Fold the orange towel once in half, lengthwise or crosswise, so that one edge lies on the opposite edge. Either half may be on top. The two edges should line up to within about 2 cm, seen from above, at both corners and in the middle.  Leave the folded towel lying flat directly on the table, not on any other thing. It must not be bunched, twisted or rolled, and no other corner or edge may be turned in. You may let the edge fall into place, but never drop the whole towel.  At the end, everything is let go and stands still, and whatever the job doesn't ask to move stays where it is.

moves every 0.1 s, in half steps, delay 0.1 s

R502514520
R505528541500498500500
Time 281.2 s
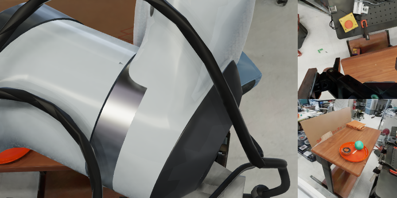C559 R500628300496600498402497520089e449557195

R507544564501496498494
R507556583501494498494
R506562591502492501500
R504548576502494501500
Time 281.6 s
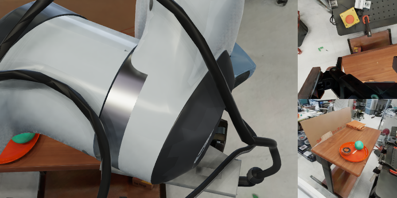C559 R501634307497600498402498519083e450556200

R508546576502494501500
R512540581502494501500
R514542590503492502500
R513532577503494502500
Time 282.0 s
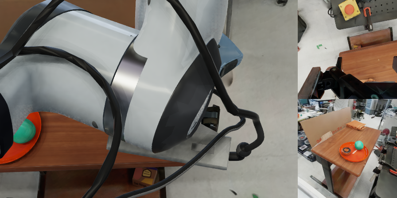C559 R501642316498600497401498517083e453553210

R513538580502494501493
R515540585502494501493
R514544594503492502495
R512536581502492501500
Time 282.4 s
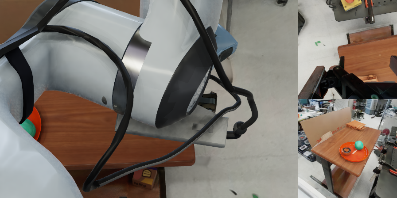C559 R502649325498600498401498515076e455552221

R514540582502492501500
R515542588503492499500
R515546595504492500500
R515536581503494499500
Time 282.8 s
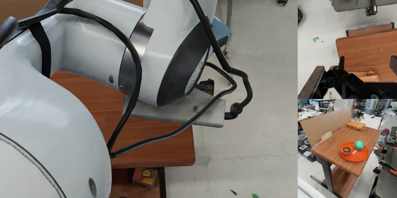C559 R503656335498600498401498512076e457552232

R516540583502494501492
R516542586503494499492
R515546595503492499495
R514538582503494499500
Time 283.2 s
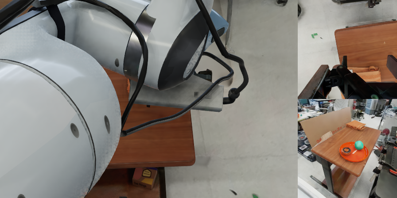C559 R504662345498600498400498509068e458554244

R513540584503494499500
R514542590503492499500
R514546597503492499500
R512538586503492499500
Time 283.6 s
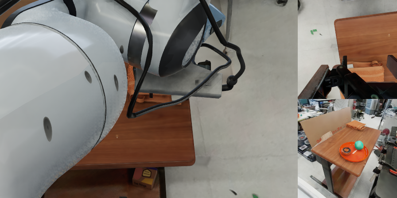C559 R506669354499600498400499507068e459558255

R512544589503492499493
R513546591503492499493
R513550598504492500495
R513540584504494500500
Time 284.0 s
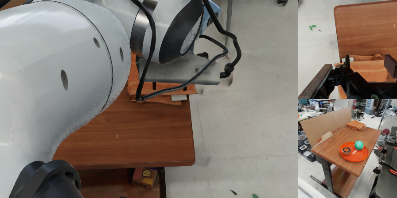C559 R506676364499600497400499504060e460563265

R515544588504494500500
R516544591504494500500
R517546596504492500500
R517540585504494500500
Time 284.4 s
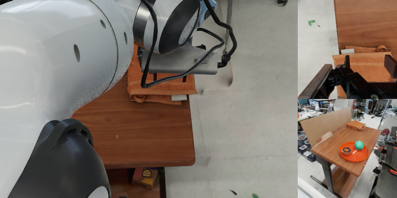C559 R507683374500600498400500502061e461570275

R516538579504494500494
R514532571504494500494
R513526565504494500500
R510522559503494502500
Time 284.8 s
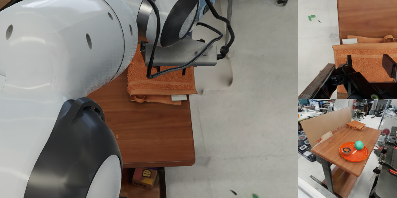C559 R509689382501600498400501500054e463577283

R507516552
R506510539
R505506534
R503504528
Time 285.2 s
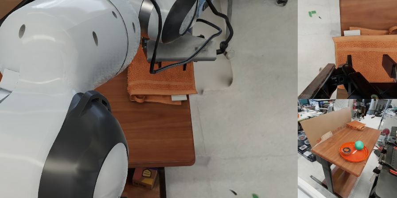C559 R509693388501600499400501499054e463581287

R503504528
R502504527
R502506527
R499502523
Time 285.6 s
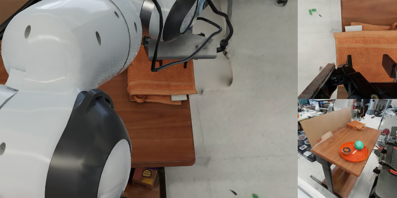C559 R510694390502600500400502498054e464584288

R500500519
R499496513
R498494511
R497492508
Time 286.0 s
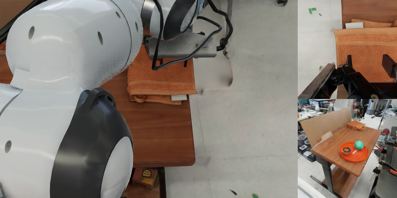C559 R510695392502600500400502498054e464586290

R497492508
R498494506
R500498504
hold
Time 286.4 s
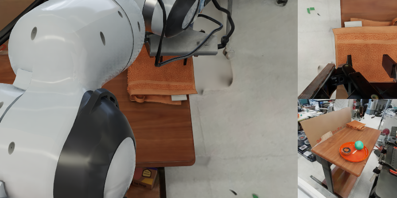C559 R510694393500600500400500498054e465586290

hold
hold
hold
hold
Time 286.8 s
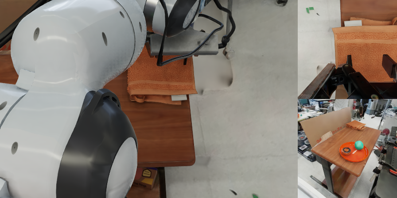C559 R510694393499600499400499497054e465587290

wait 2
R512506503
R525516506
R545532512
R562548518
R549542517
